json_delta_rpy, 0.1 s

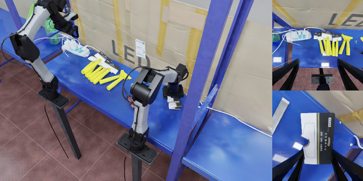R 354 -323 65, 28 3 -96, 54 -83 14, 66. L 275 352 294, 45 -1 -89, 0 -100 1, 98. Camera -453 -613 1002, 57 39 -73, 56 -83 0

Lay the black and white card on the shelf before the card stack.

{"right": {"position": {"x": -19.8, "y": 7.8, "z": -0.4}, "rotation": {"roll": 0.3, "pitch": 0.5, "yaw": 0.0}, "grip": 0.61}}
